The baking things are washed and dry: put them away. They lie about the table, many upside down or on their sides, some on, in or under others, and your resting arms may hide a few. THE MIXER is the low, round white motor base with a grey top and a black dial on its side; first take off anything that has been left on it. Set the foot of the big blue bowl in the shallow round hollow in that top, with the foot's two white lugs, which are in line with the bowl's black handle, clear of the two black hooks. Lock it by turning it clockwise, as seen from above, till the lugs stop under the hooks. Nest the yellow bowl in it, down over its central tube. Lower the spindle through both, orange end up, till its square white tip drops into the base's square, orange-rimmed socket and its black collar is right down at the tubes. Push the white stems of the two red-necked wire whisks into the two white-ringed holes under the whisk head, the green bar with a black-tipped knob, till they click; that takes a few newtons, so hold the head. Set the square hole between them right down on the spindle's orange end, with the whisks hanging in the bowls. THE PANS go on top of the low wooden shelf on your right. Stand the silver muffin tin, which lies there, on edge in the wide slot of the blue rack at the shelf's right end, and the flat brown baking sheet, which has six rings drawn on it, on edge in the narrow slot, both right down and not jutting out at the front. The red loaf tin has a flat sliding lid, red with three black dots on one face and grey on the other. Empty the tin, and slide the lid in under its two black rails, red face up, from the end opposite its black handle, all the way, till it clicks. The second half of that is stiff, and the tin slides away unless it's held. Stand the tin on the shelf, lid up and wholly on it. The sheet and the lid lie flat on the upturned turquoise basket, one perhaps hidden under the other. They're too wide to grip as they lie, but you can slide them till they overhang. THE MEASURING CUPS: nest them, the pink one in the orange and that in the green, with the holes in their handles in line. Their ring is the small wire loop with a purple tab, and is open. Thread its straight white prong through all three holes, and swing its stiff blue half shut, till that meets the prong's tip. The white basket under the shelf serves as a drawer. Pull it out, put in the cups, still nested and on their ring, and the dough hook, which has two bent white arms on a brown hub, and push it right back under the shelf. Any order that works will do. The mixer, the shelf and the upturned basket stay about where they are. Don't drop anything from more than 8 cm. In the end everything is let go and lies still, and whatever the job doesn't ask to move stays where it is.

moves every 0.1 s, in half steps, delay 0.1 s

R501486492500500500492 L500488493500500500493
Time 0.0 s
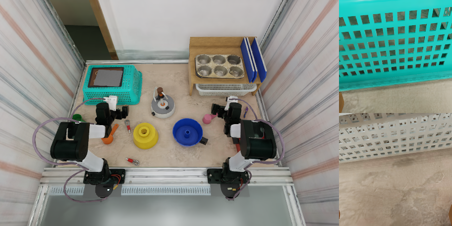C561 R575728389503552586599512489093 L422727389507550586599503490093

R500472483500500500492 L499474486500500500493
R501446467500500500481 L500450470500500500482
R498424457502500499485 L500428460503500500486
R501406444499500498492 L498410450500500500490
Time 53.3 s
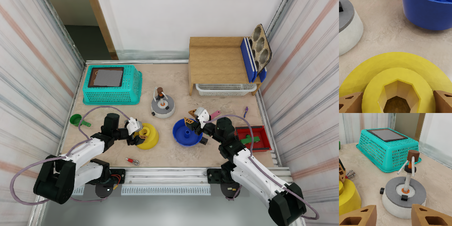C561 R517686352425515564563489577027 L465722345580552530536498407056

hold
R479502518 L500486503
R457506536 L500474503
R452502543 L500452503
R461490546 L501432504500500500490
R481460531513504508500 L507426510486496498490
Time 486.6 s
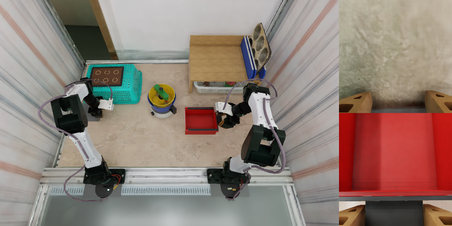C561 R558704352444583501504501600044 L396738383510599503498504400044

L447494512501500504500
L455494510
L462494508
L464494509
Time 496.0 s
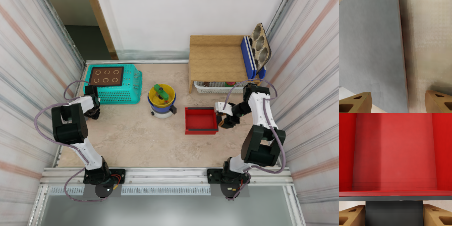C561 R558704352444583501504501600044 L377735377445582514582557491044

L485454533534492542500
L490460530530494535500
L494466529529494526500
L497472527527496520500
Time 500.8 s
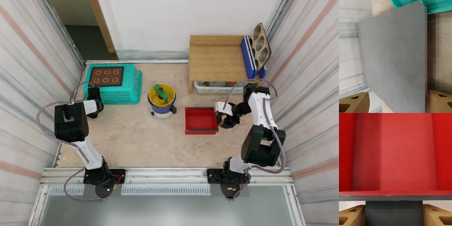C561 R558704352444583501504501600044 L370733381427566520566575495048

L489494518509500499500
L489494518509500499500
L489494518510500497500
L487494519509500499500
L484494519509500499500
L480494520509500499500
L477494519510500497500
L479494518509500499500
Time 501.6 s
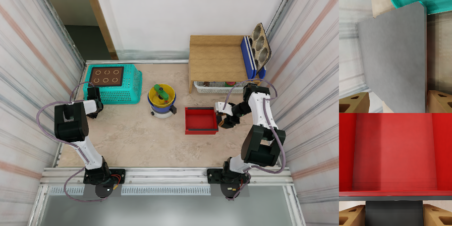C561 R558704352444583501504501600044 L369733381427566520566575495048

L483494517509500499500
L487494517509500499500
L489494518509500499500
L487494517509500499500
L487494517509500499500
L487494517509500499500
L487494517509500499500
L485494516509500499500
L480494517509500499500
L476494518509500499500
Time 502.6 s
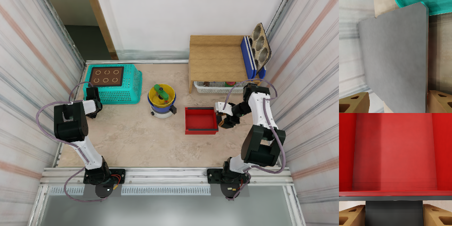C561 R558704352444583501504501600044 L368733381427566520566575495048

L475494516509500499500
L477494517509502499500
L482494516507502500500
L486494515507502500500
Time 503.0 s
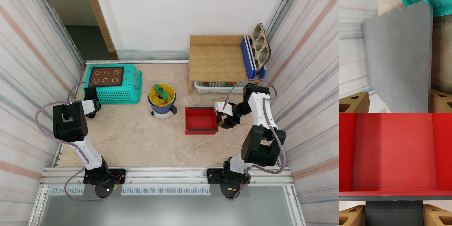C561 R558704352444583501504501600044 L366733381428566520567574496048

L489494515507500500500
L488494514507500500500
L488494514507500500500
L488494514507500500500
L488494514507500500500
L488494514507500500460
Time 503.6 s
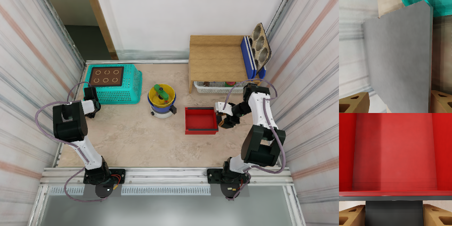C561 R558704352444583501504501600044 L366733381428566521567574496048

L488494514507500500460
L489488515510500500471
L492484516509502499490
L503494515505506494494
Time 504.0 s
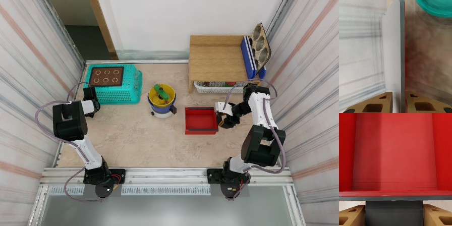C561 R558704352444583501504501600044 L362732381424562519564577500005

L521508509500510490500
L524508509500508490500
L523506508500508490500
L525506507501506492498
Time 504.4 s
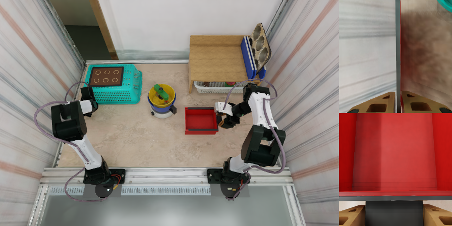C561 R558704352444583501504501600044 L361731381424562519563577500003

L528506507503506490498
L528504504501506492498
L532504504501506492498
L532506504501506492498
L530506503501506492498
L528508502501506492498
L527508500501504492498
L527508500501504492499
L527508500501504492498
L526508501501504492498
L526510501501504492498
L526508501501504492498
L526510501501504492498
L523500501501504494498
L520492500
L517484500500502497499
L514476499
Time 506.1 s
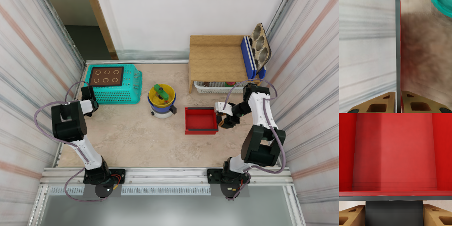C561 R558704352444583501504501600044 L362730382425563520564577499003

L522456496500500500499
L530436493
L542410486
L547394480
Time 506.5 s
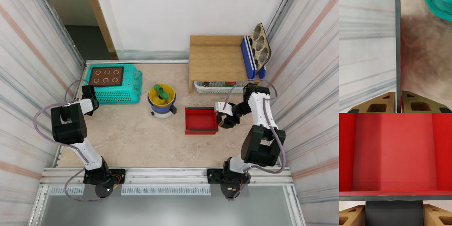C561 R558704352444583501504501600044 L366727382426564521566575499003

L546382474500496507498
L540378470500492507498
L536368468507490502498
L532356466514488499498
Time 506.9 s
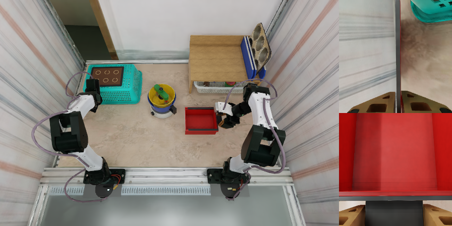C561 R558704352444583501504501600044 L379713380432570523570571493003

L524334465530484493498
L522322469538482487498
L525330469540482480498
L528346470538482474498
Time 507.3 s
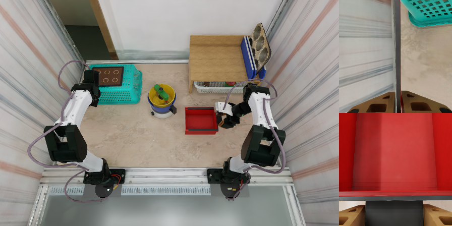C561 R558704352444583501504501600044 L388693378442575531580560502003

L532376466532484469498
L535396467530486466498
L538414467526488464498
L542422469526488461498
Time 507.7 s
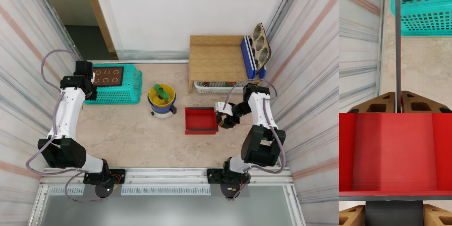C561 R558704352444583501504501600044 L397680375460584538591539509003

L543430474525488459498
L545436477525490459498
L545444480524492458498
L544448483524492458498
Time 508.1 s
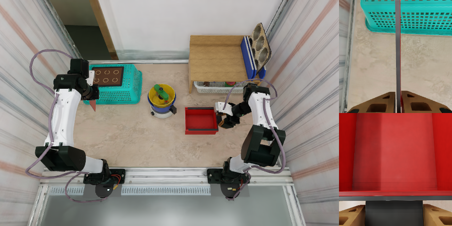C561 R558704352444583501504501600044 L407677371481589540598516511003

L545450484523492456498
L545452487523492456498
L545458490523494456498
L542464489523492456498
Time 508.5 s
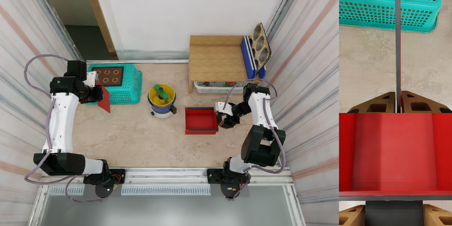C561 R558704352444583501504501600044 L420674367509590543598485509003

L542472489520492456498
L542472496521492455498
L544468505524494455498
L544466510526494454498
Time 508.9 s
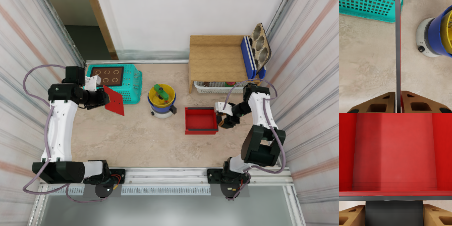C561 R558704352444583501504501600044 L430674361534584542591459510003

L545464514527494453498
L545464514527494453498
L546462516530492453498
L549460516530494453498
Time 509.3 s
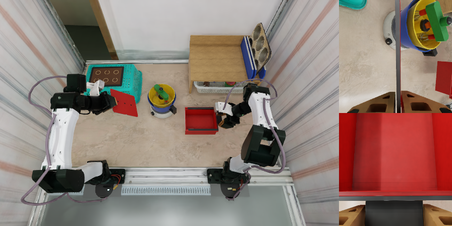C561 R558704352444583501504501600044 L439675358553573542578438510003

L550458518532494452498
L553454518532496452498
L556458519531496450498
L556458519531498450498
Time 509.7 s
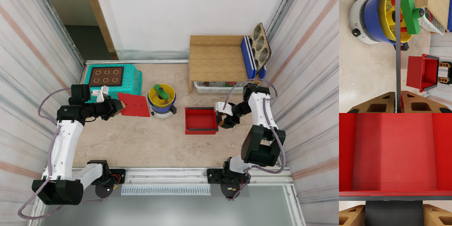C561 R558704352444583501504501600044 L449676355571556543558419510003

L557466520528500450498
L557470520528504450498
L557480520525510452498
L554488520524514455498
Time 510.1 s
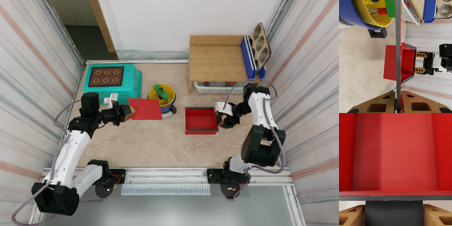C561 R558704352444583501504501600044 L460681352585538537536408511003

L535472524528508467498
L533482525527510473498
L533488525528512474498
L531498522523512478498
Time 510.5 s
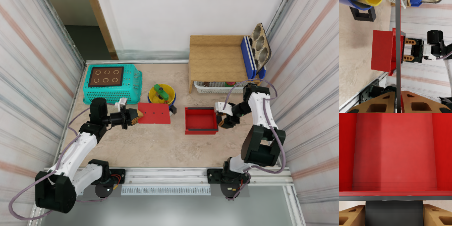C561 R558704352444583501504501600044 L469687350595522523520403512003

L528500522523508481498
L525484524530502483498
L522480526532498486498
L518480529532494489498
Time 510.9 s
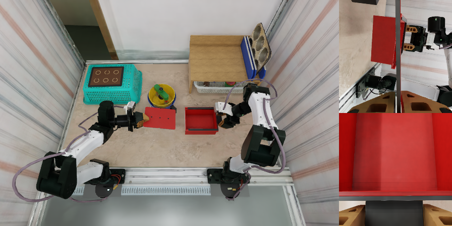C561 R558704352444583501504501600044 L474693348598517514515402514003

L514478532530488490498
L511480532527486493498
L505476534526484496498
L504478536526482496498
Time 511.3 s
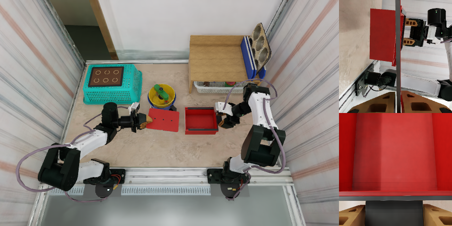C561 R558704352444583501504501600044 L477695347599514509513401512003

L504482539525480497498
L507486540525478497498
L506490542523476498498
L502486543523476498498
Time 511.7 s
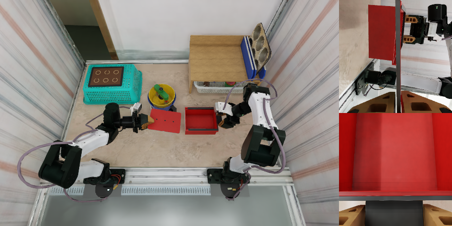C561 R558704352444583501504501600044 L479695346599513507512401510003

L496482545522476496498
L493478545522474496498
L493478545522476496498
L492478543522476496498
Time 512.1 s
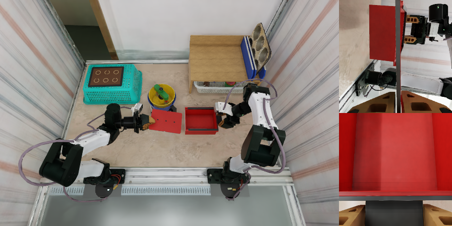C561 R558704352444583501504501600044 L480696346599513508512401510003

L492478543522476496498
L492480540520478497498
L495484534518482497498
L496486525513486498498
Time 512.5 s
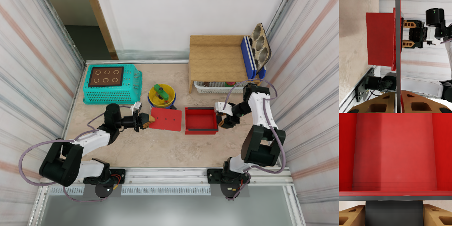C561 R558704352444583501504501600044 L480695348599512512511401506003

L496490518509490499498
L498496511504494499498
L498498504
hold
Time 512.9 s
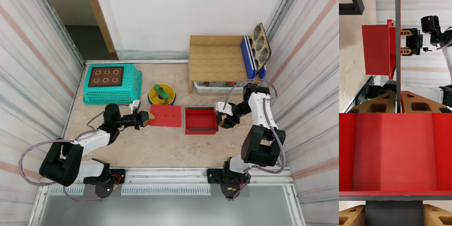C561 R558704352444583501504501600044 L480693351598510518510401501003

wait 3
L506506495
L516510491500502497498
L523512491
L526510491501502494498
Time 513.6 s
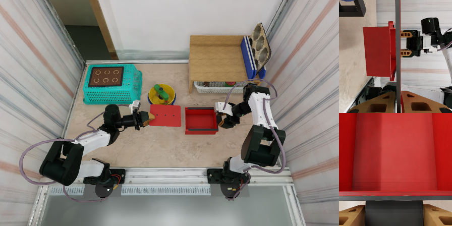C561 R558704352444583501504501600044 L480695351598510519510401502003

L521500492502502493498
L519496496504500495498
L520496497505500496498
L522498499
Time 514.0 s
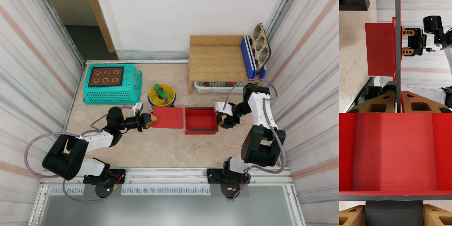C561 R558704352444583501504501600044 L483696350598509518508400503003

L522502499
L516500501
L512496499
L507494500
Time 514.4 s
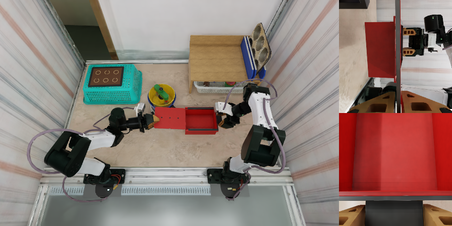C561 R558704352444583501504501600044 L485697350598509518508400502003

L507494500
L508496497
L508496497
L506496498
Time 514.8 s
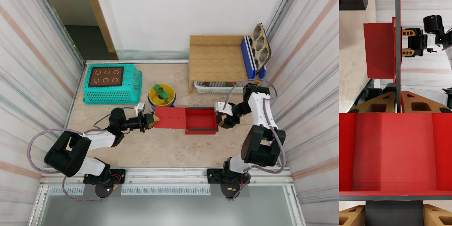C561 R558704352444583501504501600044 L486697350598508518508400502003

L503496500
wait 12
L501502502
L503504500
L503508500
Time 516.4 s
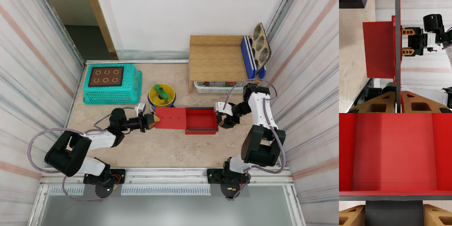C561 R558704352444583501504501600044 L486697350598508518508400502003

L502508499
L502506499
L503506498
L508506497
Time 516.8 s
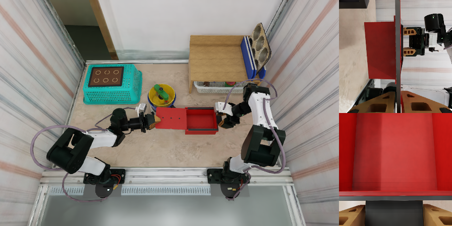C561 R558704352444583501504501600044 L487698350598508517508400501003

L513506498
L514506499499500498498
L516506501
L516506501498498497498
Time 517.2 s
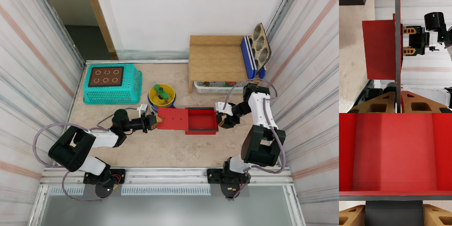C561 R558704352444583501504501600044 L489699349598507517507400501003

L516504501
L511504502
L511504502500498497498
L514504502501498494498
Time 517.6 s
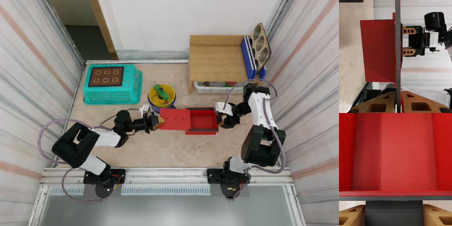C561 R558704352444583501504501600044 L491699349598506517506400501003

L514504502
L514502502501498494498
L513502501
L511502502499498496498
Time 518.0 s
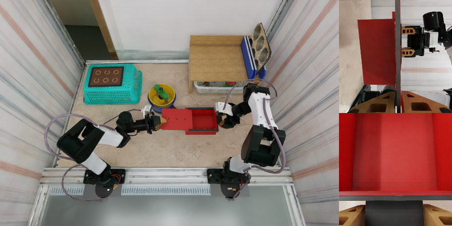C561 R558704352444583501504501600044 L494700349598504517503400501003

L512502503
L514502502499500496498
L514502502
L514502502
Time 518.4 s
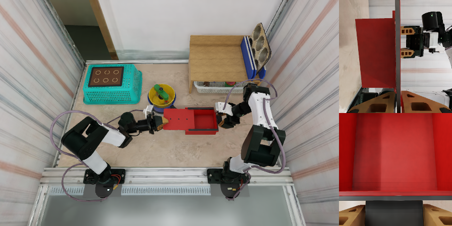C561 R558704352444583501504501600044 L496700349599502517502400501003

L514502499500498497498
L513502501
L513502501
L514504499
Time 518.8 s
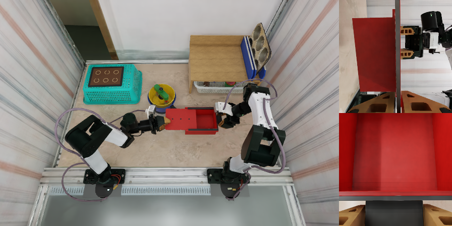C561 R557704352443582502504501600044 L499700349599500517500400501003

L513504501
L508504501
L503504500
hold
